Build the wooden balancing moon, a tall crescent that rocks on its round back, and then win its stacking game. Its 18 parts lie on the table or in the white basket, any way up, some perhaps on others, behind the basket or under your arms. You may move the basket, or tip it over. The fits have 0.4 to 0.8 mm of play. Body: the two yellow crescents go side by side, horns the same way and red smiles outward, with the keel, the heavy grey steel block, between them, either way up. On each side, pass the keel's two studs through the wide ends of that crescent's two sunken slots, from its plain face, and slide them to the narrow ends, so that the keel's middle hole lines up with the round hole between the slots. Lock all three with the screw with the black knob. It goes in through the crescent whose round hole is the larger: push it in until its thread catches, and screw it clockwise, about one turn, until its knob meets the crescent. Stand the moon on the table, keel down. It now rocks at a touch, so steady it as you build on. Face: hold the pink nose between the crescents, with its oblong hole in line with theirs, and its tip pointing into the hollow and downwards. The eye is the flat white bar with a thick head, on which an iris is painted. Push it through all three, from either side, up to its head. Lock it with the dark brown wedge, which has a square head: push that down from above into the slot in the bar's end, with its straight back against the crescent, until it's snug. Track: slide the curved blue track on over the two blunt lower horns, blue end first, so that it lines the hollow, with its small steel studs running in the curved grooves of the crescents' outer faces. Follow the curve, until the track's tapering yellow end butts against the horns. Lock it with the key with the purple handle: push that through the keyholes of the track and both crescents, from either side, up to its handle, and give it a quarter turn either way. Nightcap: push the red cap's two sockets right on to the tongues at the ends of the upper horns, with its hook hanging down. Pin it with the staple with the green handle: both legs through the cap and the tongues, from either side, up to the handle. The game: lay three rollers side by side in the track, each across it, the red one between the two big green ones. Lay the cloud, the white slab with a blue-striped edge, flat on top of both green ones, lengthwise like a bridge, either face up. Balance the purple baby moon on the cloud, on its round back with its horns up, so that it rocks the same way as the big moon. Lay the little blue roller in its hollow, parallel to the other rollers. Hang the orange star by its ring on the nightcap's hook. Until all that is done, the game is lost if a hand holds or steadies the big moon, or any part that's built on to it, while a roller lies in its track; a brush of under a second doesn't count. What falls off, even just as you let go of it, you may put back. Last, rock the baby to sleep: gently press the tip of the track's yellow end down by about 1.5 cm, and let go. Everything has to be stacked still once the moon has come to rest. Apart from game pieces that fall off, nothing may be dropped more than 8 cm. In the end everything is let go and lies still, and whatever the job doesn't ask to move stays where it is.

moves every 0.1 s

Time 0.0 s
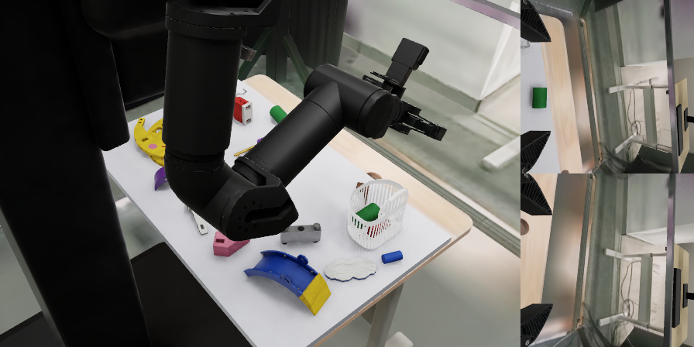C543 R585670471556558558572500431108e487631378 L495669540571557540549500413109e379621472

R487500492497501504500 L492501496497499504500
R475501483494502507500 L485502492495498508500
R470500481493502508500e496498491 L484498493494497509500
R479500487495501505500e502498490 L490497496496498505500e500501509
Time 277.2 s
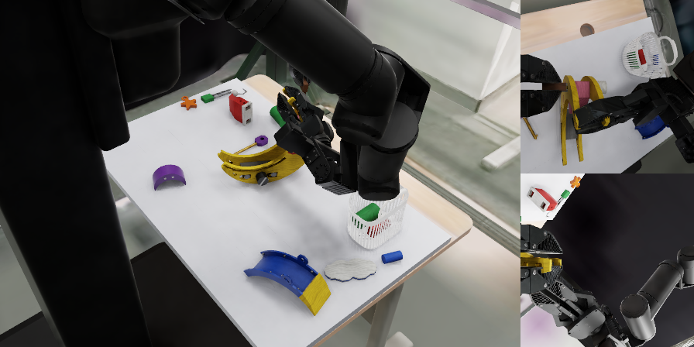C543 R516670498464487592568429517017e540612406 L525675508505586449404490475011e438603541

L500507495
L500506495
L501506494
L500506493500500501490
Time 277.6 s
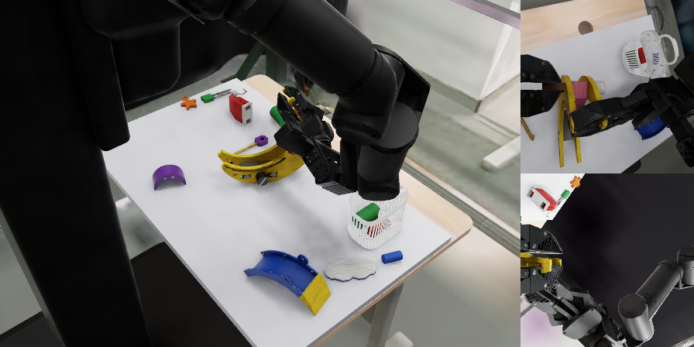C543 R516670498464487592568429517017e540612406 L526677506504586449404489475011e439603539

L499504496
L499502499
hold
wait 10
L500503500
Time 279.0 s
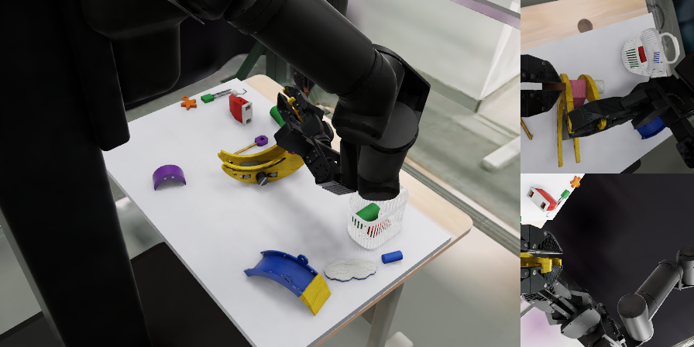C543 R516670498464487592568429517017e540612406 L526678506503586449404488475011e440604539

L500506499
L500507499
L499507498
L499504499
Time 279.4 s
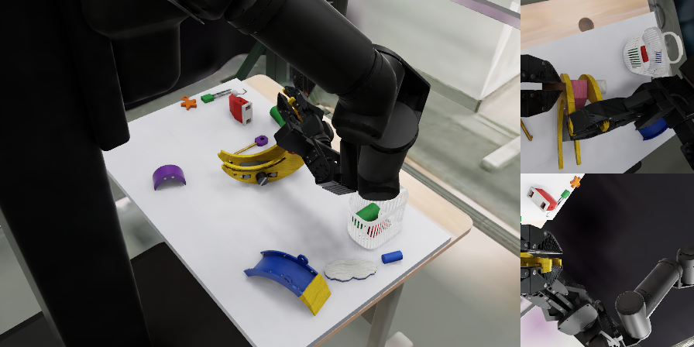C543 R516670498464487592568429517017e540612406 L526680506503586449404488475011e440605538

L500502499
hold
hold
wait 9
L500503500
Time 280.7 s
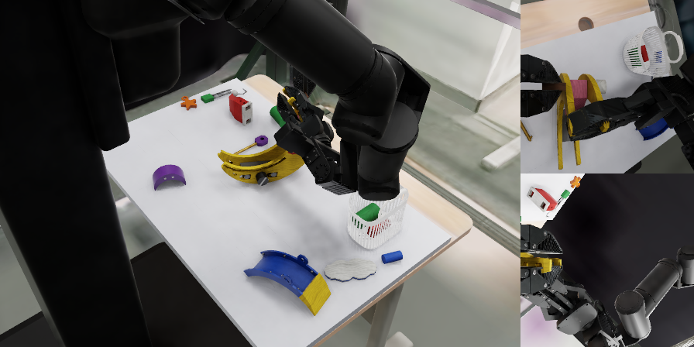C543 R516670498464487592568429517017e540612406 L526680506503586449404489475011e440605538

L499507499
L499510499
L499510498
L499509498
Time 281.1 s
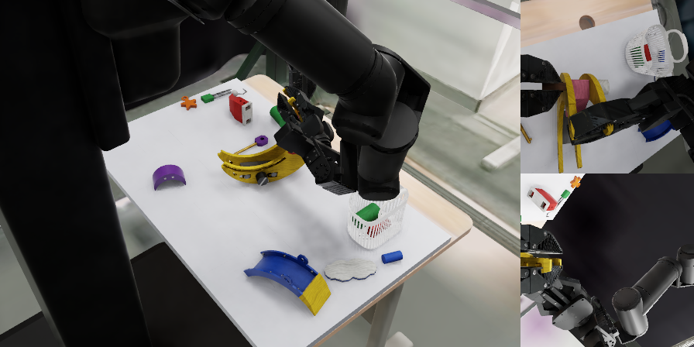C543 R517670498464487592568429517017e540612406 L525684505503586449404489475011e440606537

L499508499
L499507499
L499507499
L498508499
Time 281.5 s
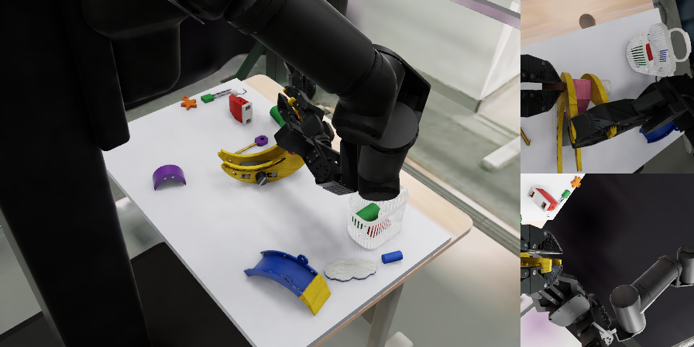C543 R517670498464487592568429517017e540612406 L525686505503586449404489475011e440606536

L498508499
L497506499
R498501499 L497505500
R497501499 L497505500
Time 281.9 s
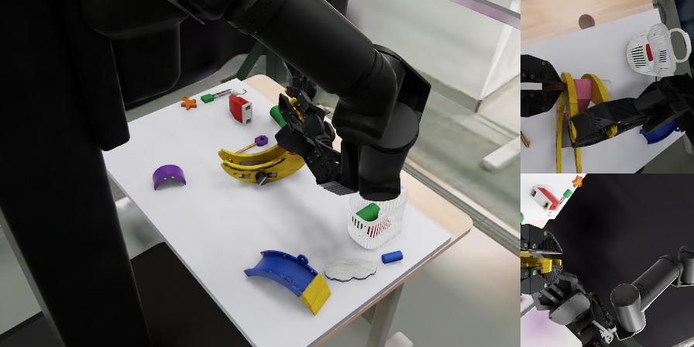C543 R517670499464488593568428517018e540612406 L526687505504586449404489475011e441607536

R497500499 L496505500
R496500499 L496505500
R496500499 L496505500
R496500499 L496505500
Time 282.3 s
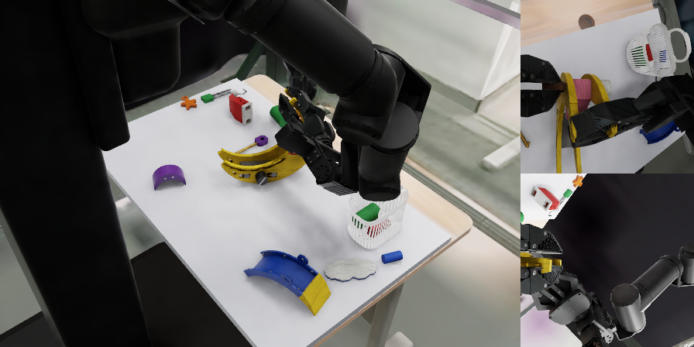C543 R517670498464488593568428516018e540612406 L526687505504586449404489475011e441607536

R496500499 L496505500
R496500499 L496505500
R496500499 L496505500
R496500499 L496505500
R496500499 L496505500
R496500499 L496505500
R497500499 L496506500
R497500499 L496508500
R497500500 L496508500
R496500500 L496507500
R496500499 L495507500
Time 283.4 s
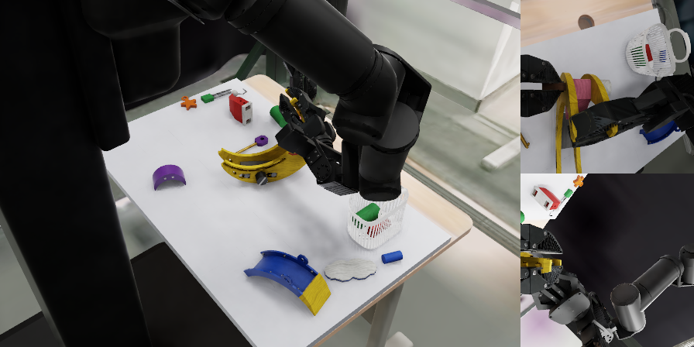C543 R518671498464488593567428516018e540612406 L526687505504586449404490475011e441607536

R495500499 L495507500
R495500500 L495507500
R495500500 L495506500
R495500499 L495506500
R495500499 L495507500
R495500499 L495506500
R495500499 L495506500
R495500499 L495506500
R495500499 L495506500
R495500499 L495506500
R495500499 L497504500
R496500499 L499501500
R496500499
R496500500
R497500500
R497500500
R497500500
R497500500
R497500500
R497500500
R497500500
R498500500
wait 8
L500502500500499501519
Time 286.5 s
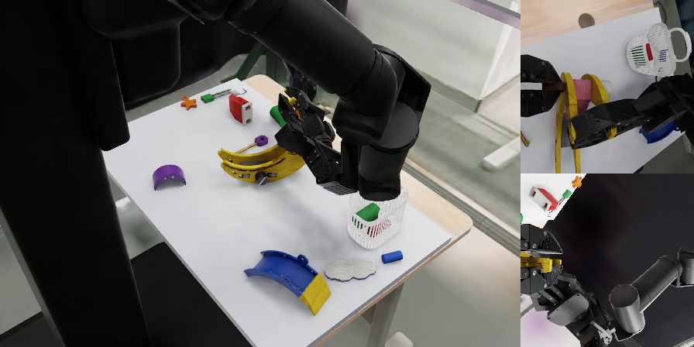C543 R517670498464488592568428517018e540612406 L526687505503586449404489475011e441607536

L500502500500499501519
L500501500500500500515
R504502499 L500500501500500500506
R504502499
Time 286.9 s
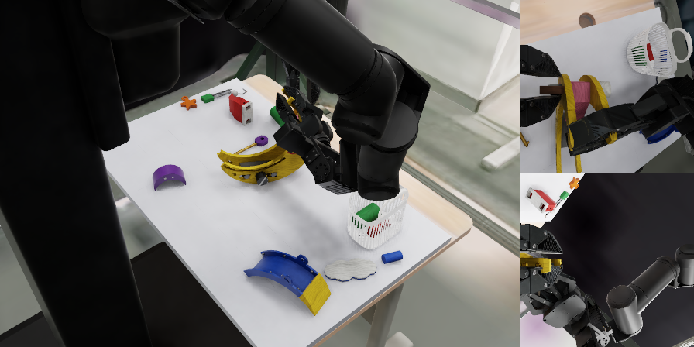C543 R516670498463487592568429518018e540612406 L526687505503586449404488475027e441607536

R503502499
R502501500
R502501500
R503502499
R505502499
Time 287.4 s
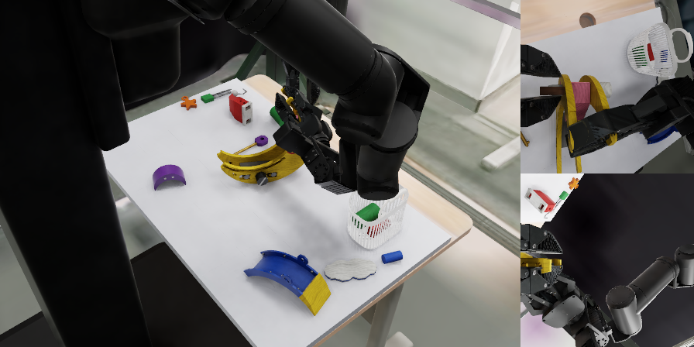C543 R516670498463487592568429518018e540613406 L526687505503586449404488475028e441607536

R504502499
R503502499
R503501500
R503501500
R504502499
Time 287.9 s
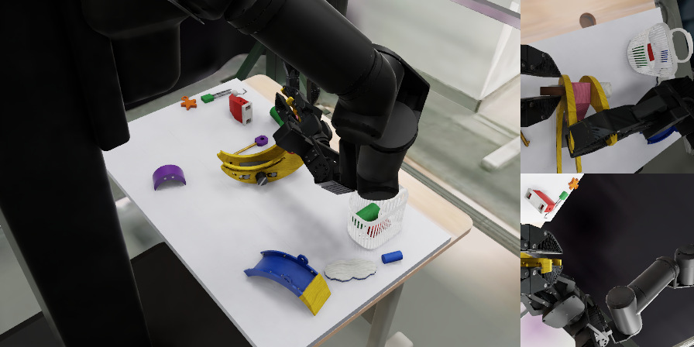C543 R515670498463487592568429518018e540613406 L526687505503586449404488475028e441607536

R505502499
R504502499
R503501500
R503501500
R503501499
R503501499
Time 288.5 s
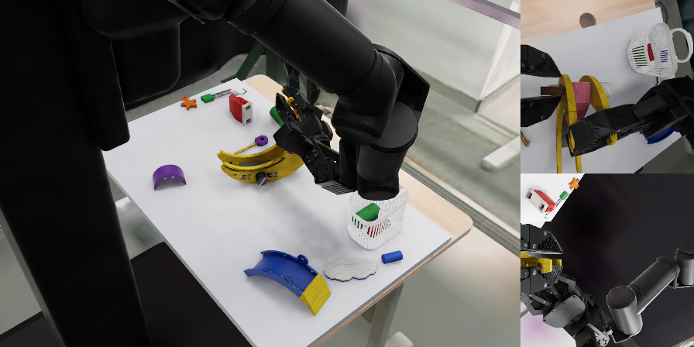C543 R515670498463487592568429518018e540613406 L526687505503586449404488475028e441607536

R504502499 L499493507
R504502500 L498486514
R504502500 L498475528
R503501499 L497467535
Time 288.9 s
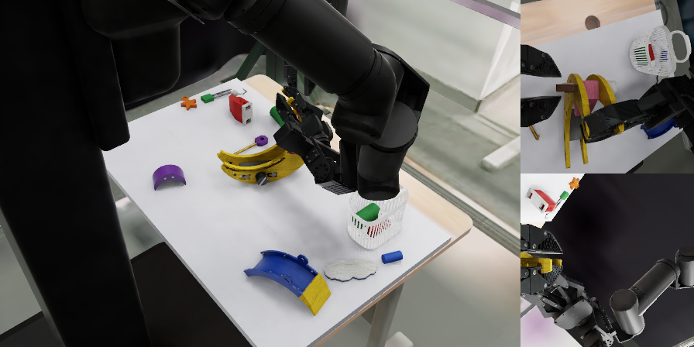C543 R516670498463487592568429518018e539613406 L524681512502585448404487475028e440604539

R503501499 L499477525
R504501499 L502492508
R505502500 L500500498
R505502500 L500500498
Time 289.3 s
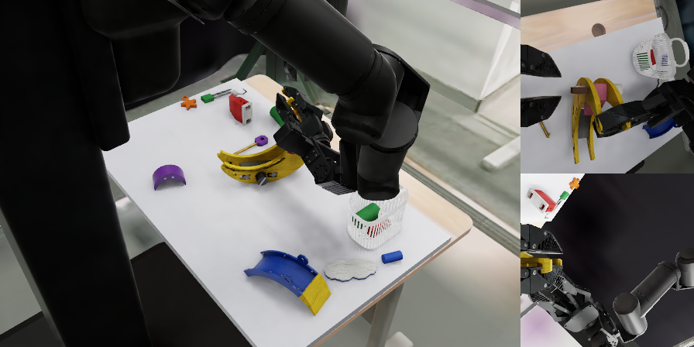C543 R516670498463487592568429518018e540613406 L524677517503586449404488474028e439602541

R503501500
hold
R502501500
R503501499
R503501499
R503501500
R503501500
R503501500
R503501500
R503501500
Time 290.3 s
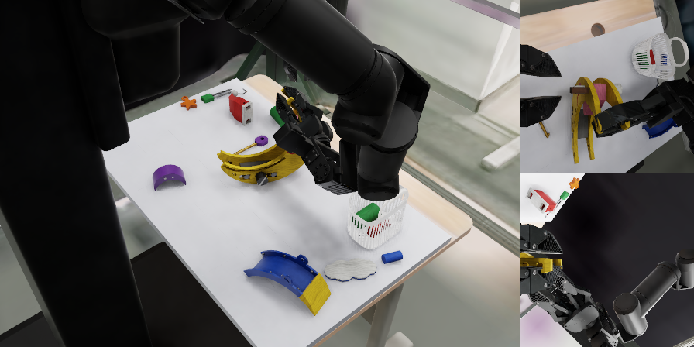C543 R516670498463487592568429518018e540613406 L524677516503586449404488475028e439602541

R503501500500501499483
R503501500500501499483
R503502500500501499484
R503502500500501499484
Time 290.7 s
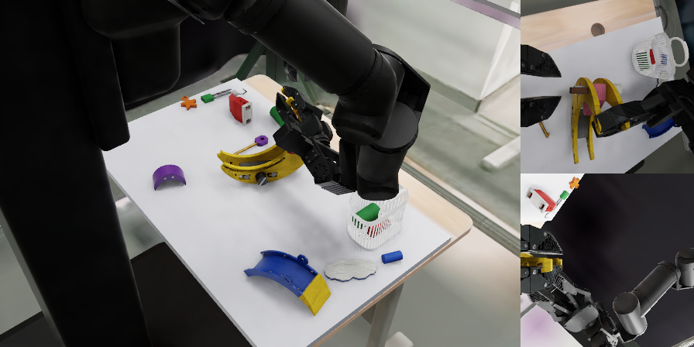C543 R516670498463487592568429517017e539613406 L524677516503586449404488475028e439602541

R503502500500501499484
R503502500
R503502500
R503502500
R503502500
R503502500
R503502500
R503502500
R503502500
R503502500
R503502500
R503502500
R503502500
R503502500
R506502500500501501490
R509503500500501502490
R510504500500500502490
R510504500499500503490
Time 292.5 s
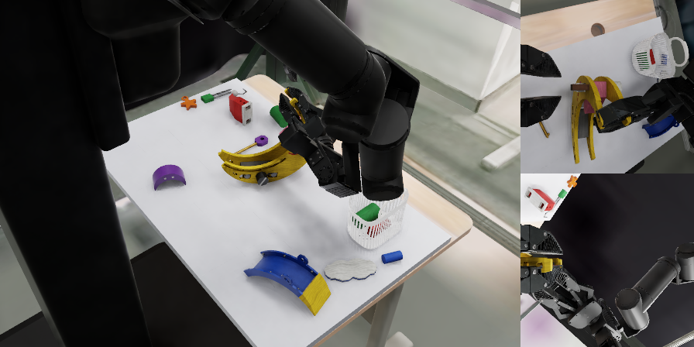C543 R518670498463485592570431517017e536615410 L524677516503586449404488475028e439602541

R507503501
R504502500
R503502499
R503502499
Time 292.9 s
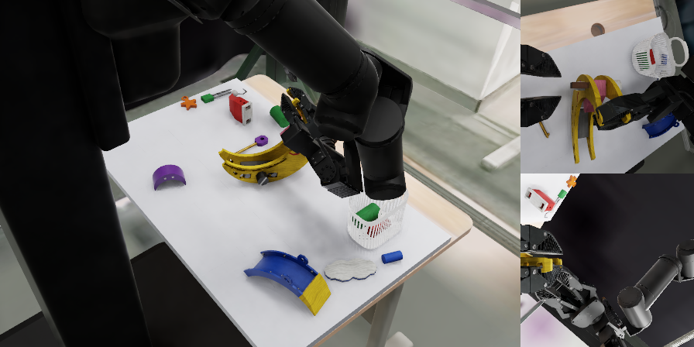C543 R519671498463485592572433518016e534616412 L524677516503586449404488475028e439602541

R503502499
R503502499
R503502499
R503502499
R503502499
R503502499
R503502499
R503502499
R503502499
R502501500
R500500500
hold
R502500500
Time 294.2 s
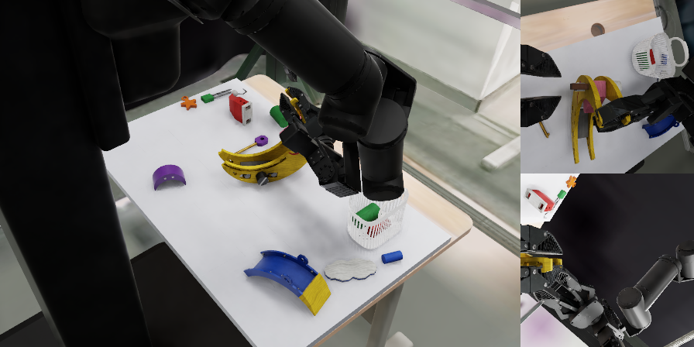C543 R518670499463486592572433518016e535615411 L524677516503586449404488475028e439602541

R503501500
R503501500
R503501500
R503501500
R503501500
R503501500
R503501500
R503501500
R503501500
R503501500
R503501500
R503501500501501499540
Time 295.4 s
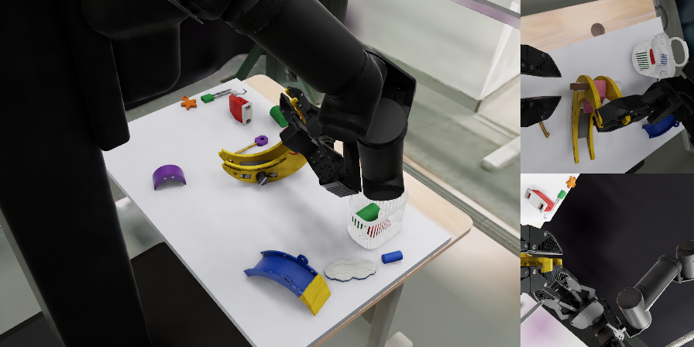C543 R518671498463486592571432518018e535615411 L524677516503586449404488475028e439602541

R503501500501501499540
R503499501500501500540e503499497
R505496503501502500538e504498496
R508495503501503500525
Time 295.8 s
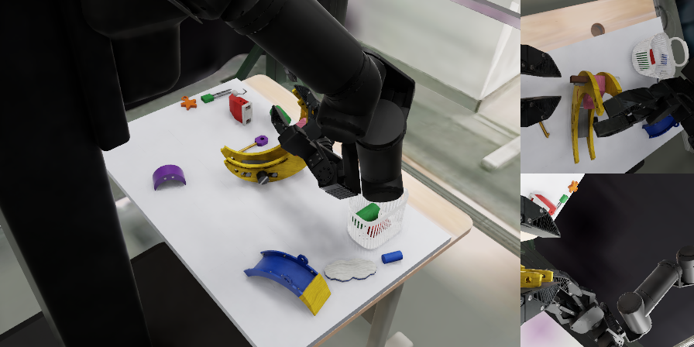C543 R517672498462487592570432520068e535616411 L524677516503586449404488475028e439602541

R507495503501502500515
R508494503502502501505
R507494503
R505496503
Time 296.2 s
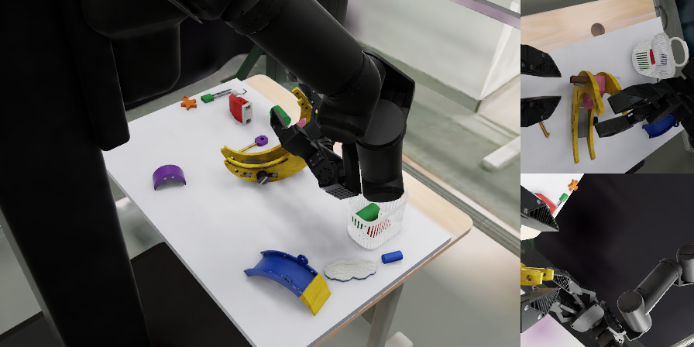C543 R517672498463487592571432519077e535616411 L524677516503586449404488475028e439602541

R505496503
R505495503
R505495503
R507495503
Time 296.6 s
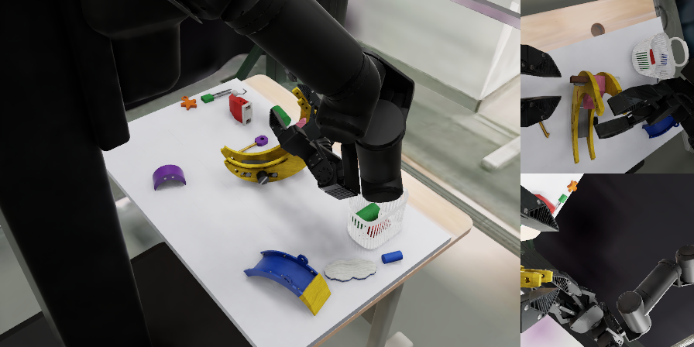C543 R517672498462487592571432519077e534616411 L524677516503586449404488475028e439602541

R508495503
R507495503
R507495503
R508495503
R508495504
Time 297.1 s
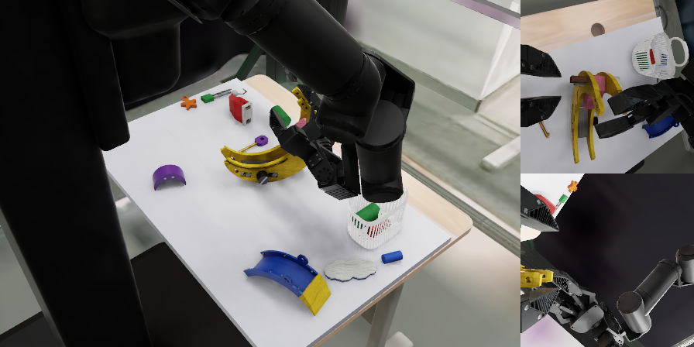C543 R517672497462487592571432519077e535616410 L524677516503586449404488475028e439602541

R507495504
R506495504
R506495503
R505495503e504498498
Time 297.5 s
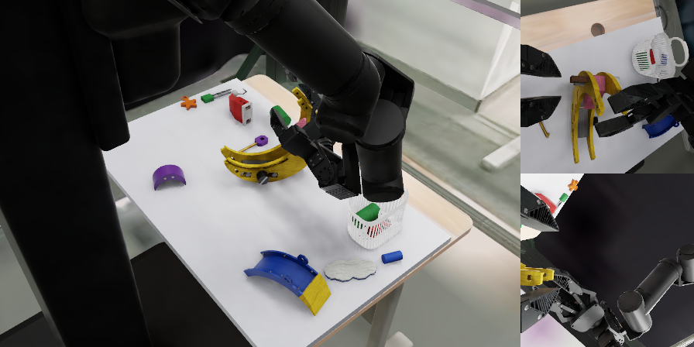C543 R517672498463487592571432519077e534616411 L524677516503586449404488475028e439602541

R505495503
R507496503
R511497495
R512497487
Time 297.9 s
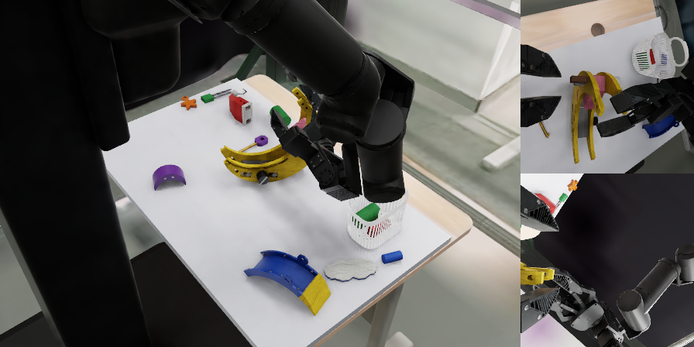C543 R518672496463486592571432519077e534616410 L524677516503586449404488475028e439602541

R514500482
R514500481
R511499489e503499492
R511498491
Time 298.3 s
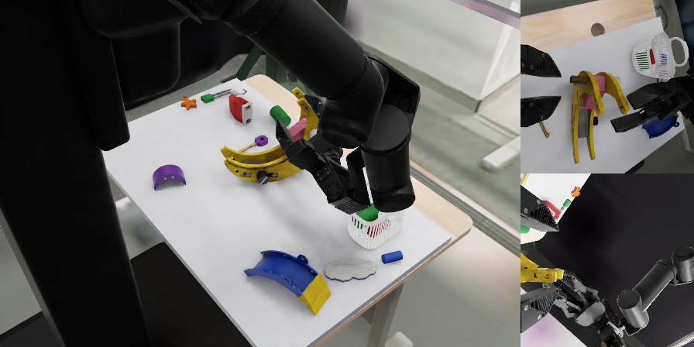C543 R520673489462487592571432519077e535616408 L524677516503586449404488475028e439602541

R512497492
R512498491
R509498493
R509498494
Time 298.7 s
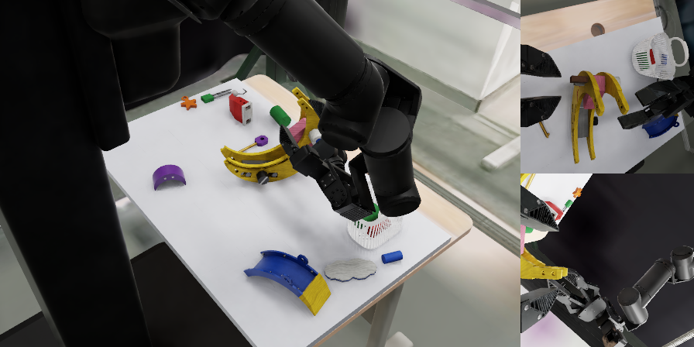C543 R522674485463486592571432519077e535616407 L524677516503586449404488475028e439602541

R509498495
R508498496e502500495
R506497496e502500494
R509496498e503499493
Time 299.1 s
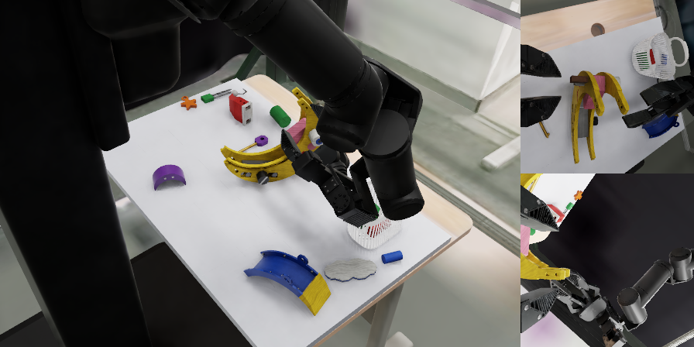C543 R523674482462487592571432519077e535617406 L524677516503586449404488475028e439602541

R509496500
R505496503e503498496
R504496503e504498495
R506495502e504498495
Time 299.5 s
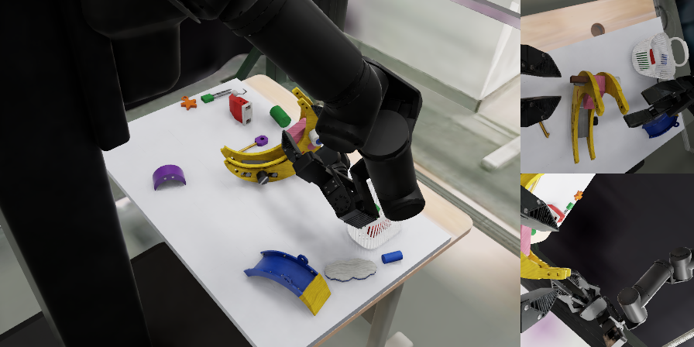C543 R523674482462487592571432520077e535617406 L524677516503586449404488475028e439602541

R507495502e504498495
R507495503
R506496503
R507496503
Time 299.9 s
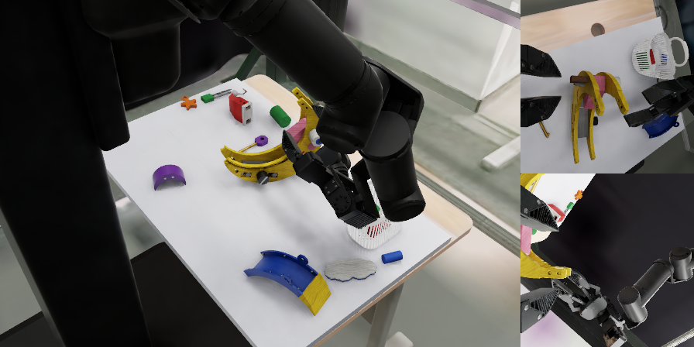C543 R523674482462487592571432519077e535617406 L524677516503586449404488475028e439602541

R506496503
R504496503e503498497
R505496502e503498496
R506496503
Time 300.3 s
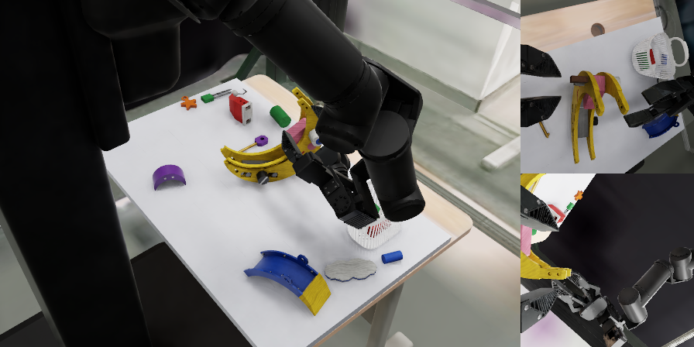C543 R523675481462487592571432519077e535617406 L524677516503586449404488475028e439602541

R507495503e503498496
R505495504e504498496
R505495503
R506496503e504498496
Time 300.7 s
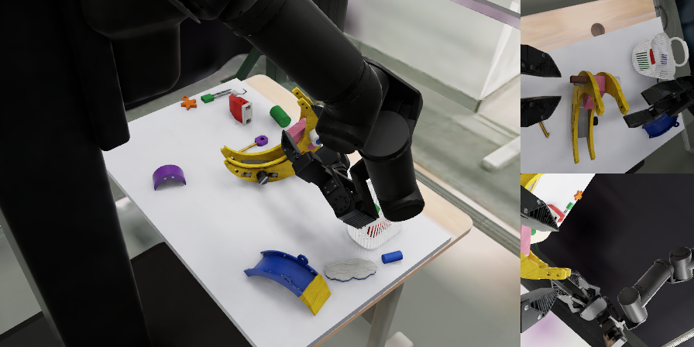C543 R523674482463487592571432519077e535617406 L524677516503586449404488475028e439602541

R507495502
R505495503e504498496
R507495503
R508495503
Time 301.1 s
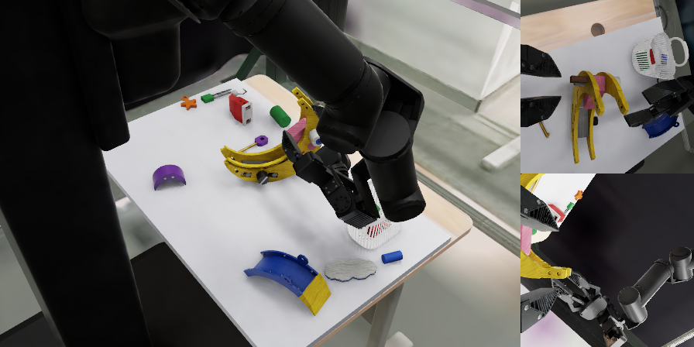C543 R524674481462487592571432519077e535617406 L524677516503586449404488475028e439602541

R506496503
R505496503
R505496503e503498497
R505496503e503498497
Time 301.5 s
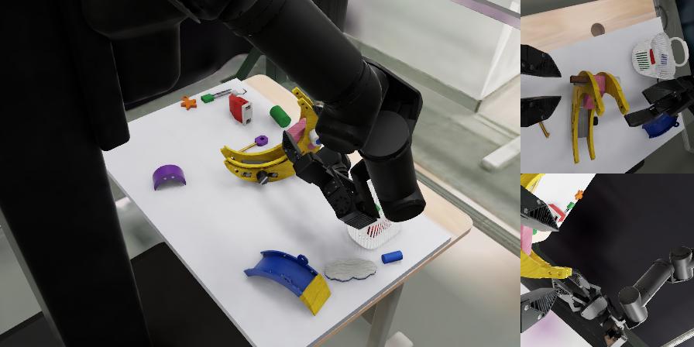C543 R524675481463487592571432519077e534617406 L524677516503586449404488475028e439602541

R505495504e504498496
R506495504e504498496
R507495503
R506496503e504498496
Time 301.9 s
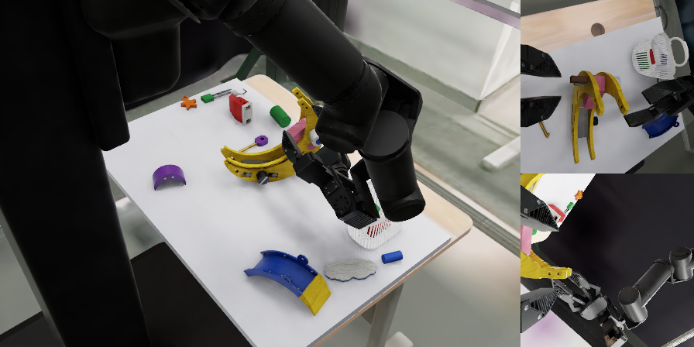C543 R523675481463487592571432519077e534617406 L524677516503586449404488475028e439602541

R506495503e504498496
R506495504e504498496
R507495503
R506495503e504498496
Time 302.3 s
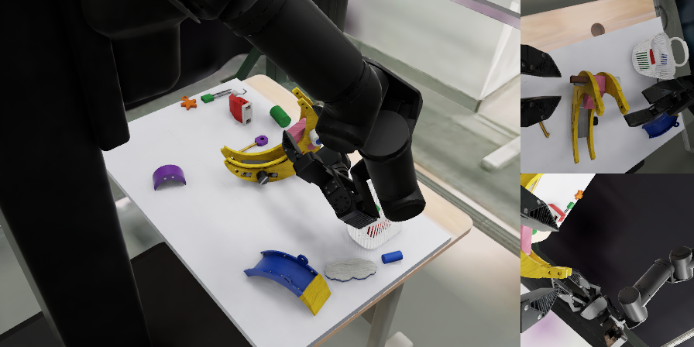C543 R524674482463487592571432519077e534617406 L524677516503586449404488475028e439602541

R505495503e504498496
R507495503
R508495503
R507496503
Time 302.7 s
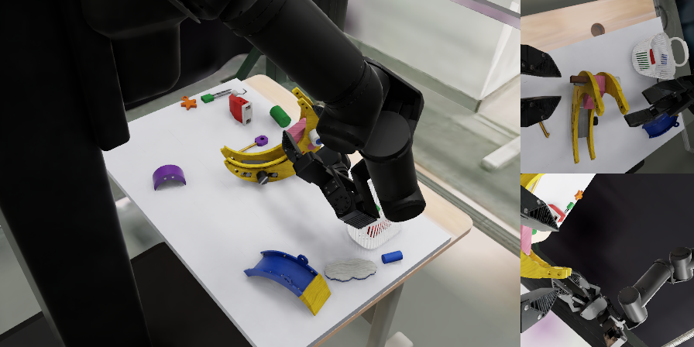C543 R524674481463487592571432519077e535617406 L524677516503586449404488475028e439602541

R506496503
R505496503e503498497
R505496503e504498496
R505495504e504498496
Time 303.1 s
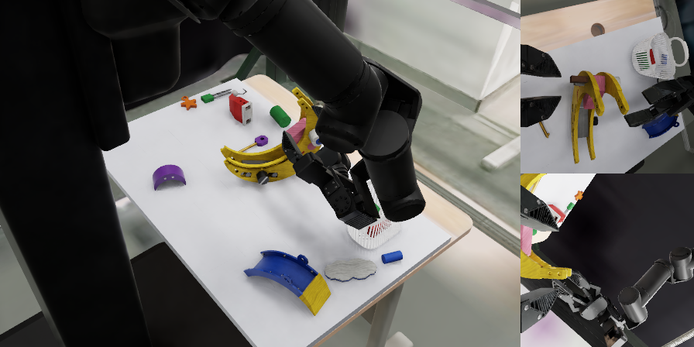C543 R523675481462487592571432519077e534617406 L524677516503586449404488475028e439602541

R506495504e504498496
R507495503
R506496503e504498496
R506495503e504498496
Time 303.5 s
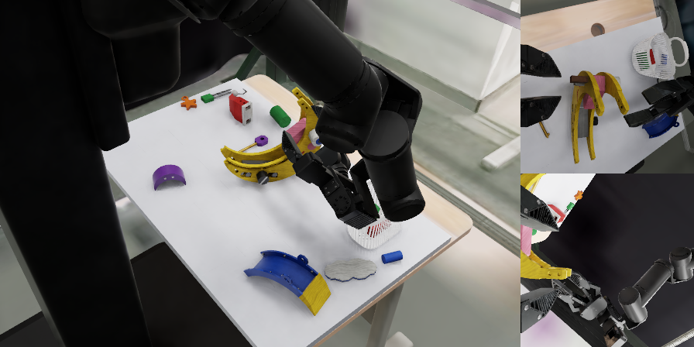C543 R523675481462487592571432519077e535617406 L524677516503586449404488475028e439602541

R506495503e504498496
R507495503
R507495503
R507495503
R504501493495503498500 L490501502500492499509
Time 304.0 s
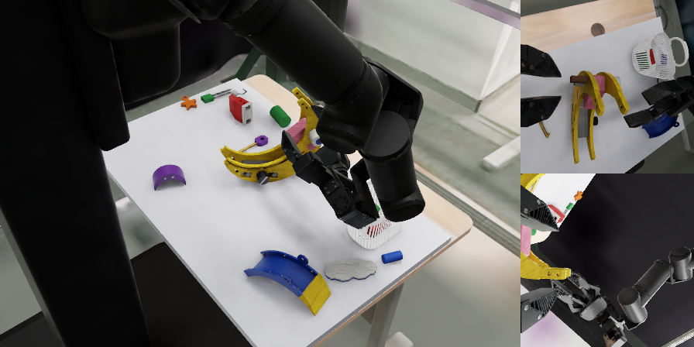C543 R522675481462489592570432521077e536615403 L524677516505586449405489472029e437602541

R505501492493503498500 L490501502500492499509
R510499482490504498500 L481503504500489500506
R503502480486503496507 L479502503501483498511
R504504474484504495507 L471504506501481499510
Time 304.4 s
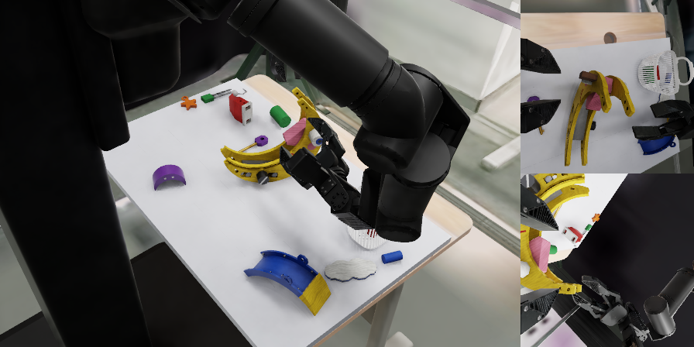C543 R522680473464510593566433533080e546605382 L517678518517586452412491453040e423603543

R502504474484503495508 L471503503500482499516
R501504476484503495505 L473503503500481499511
R502504476484503495506 L472504503501481499516
R501504476484503495505 L472503503501481499511
